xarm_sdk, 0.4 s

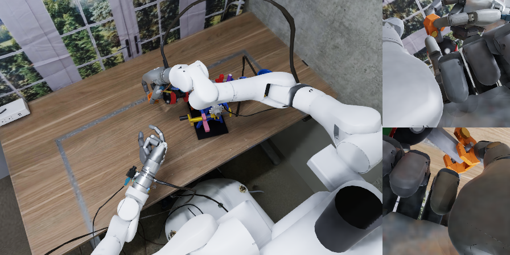R 581 87 242, -3 18 -98, -96 27 8, 21, tips -56 -139 234, -56 -170 236, -24 -130 145, -1 -129 144, 15 -131 138. L 493 161 200, 99 -1 16, -9 -87 48, 33, tips -56 148 222, -57 189 222, -26 152 124, -7 162 127, 13 158 114. Camera -15 290 1093, 42 -27 -87, -54 -84 0
right.set_servo_cartesian([581.4, 86.6, 241.8, 175.4, 9.3, -106.5])
right.set_gripper_position(190)
right.move_thumb(-56.4, -138.6, 234.1)
right.move_index(-55.7, -170.4, 235.5)
right.move_middle(-24.3, -130.2, 144.9)
right.move_ring(-1.3, -129.1, 144.2)
right.move_little(15.1, -131.5, 138.4)
left.set_servo_cartesian([493.2, 161.1, 199.9, 71.2, -59.5, 105.5])
left.set_gripper_position(296)
left.move_thumb(-56.1, 147.8, 221.7)
left.move_index(-56.7, 189.4, 221.5)
left.move_middle(-25.7, 152.1, 124.4)
left.move_ring(-7.4, 162.0, 127.1)
left.move_little(13.5, 157.7, 113.7)

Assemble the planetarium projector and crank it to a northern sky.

right.set_servo_cartesian([579.8, 88.0, 240.1, 175.1, 9.4, -106.1])
right.set_gripper_position(0)
right.move_index(-55.6, -170.2, 235.5)
right.move_ring(-1.3, -129.1, 144.4)
left.set_servo_cartesian([493.2, 161.1, 200.0, 71.2, -59.5, 105.4])
left.set_gripper_position(307)
left.move_thumb(-56.0, 148.2, 221.6)
left.move_index(-56.6, 189.0, 221.5)
